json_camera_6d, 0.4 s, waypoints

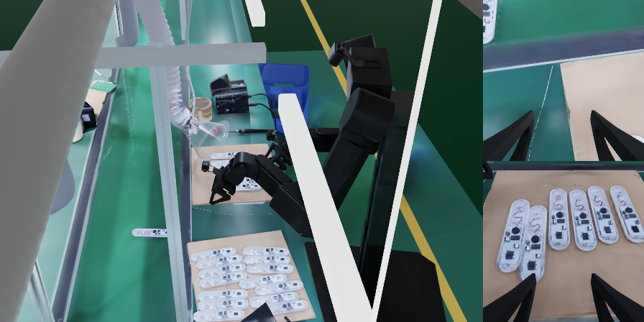R 93 12 2048, -77 53 35, -4 -59 81, 59. L -95 118 1906, -57 64 51, 7 -58 81, 61. Camera 1213, 0 -83 -56
{"right": {"position": [0.093, 0.012, 2.048], "rotation": [-0.634, -0.613, -0.471, -0.036, -0.585, 0.810], "gripper": 0.059}, "left": {"position": [-0.095, 0.118, 1.906], "rotation": [-0.818, -0.497, -0.289, 0.069, -0.584, 0.809], "gripper": 0.061}}

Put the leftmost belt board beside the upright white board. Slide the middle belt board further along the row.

{"right": {"position": [0.103, 0.044, 2.016], "rotation": [-0.622, -0.614, -0.486, -0.067, -0.577, 0.814], "gripper": 0.060}, "left": {"position": [-0.155, 0.147, 1.860], "rotation": [-0.802, -0.498, -0.328, 0.018, -0.570, 0.822], "gripper": 0.061}}
